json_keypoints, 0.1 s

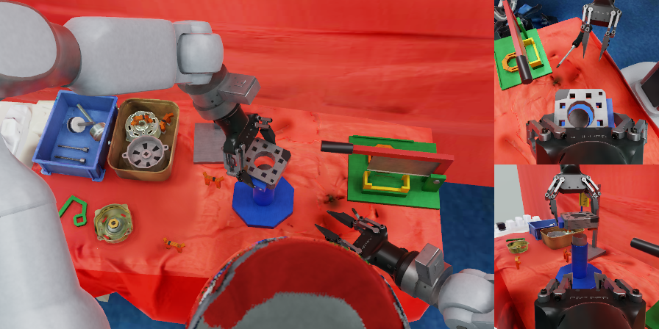R 374 -81 127, 54 77 -33, 82 -57 0, 35. L 449 45 174, -17 -44 -88, -93 36 0, 91. Camera -33 21 1107, 46 5 -89, 12 -99 0
{"right": {"points": [308.8, -173.9, 166.6, 351.2, -65.5, 126.6, 396.1, -96.8, 126.7]}, "left": {"points": [468.7, 98.5, 279.4, 396.9, 65.2, 173.5, 500.5, 25.5, 173.9]}}

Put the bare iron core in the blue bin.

{"right": {"points": [308.7, -173.9, 166.6, 351.5, -65.7, 126.7, 395.8, -96.7, 126.8]}, "left": {"points": [457.3, 136.6, 278.9, 408.5, 93.0, 172.5, 475.9, 74.4, 172.1]}}
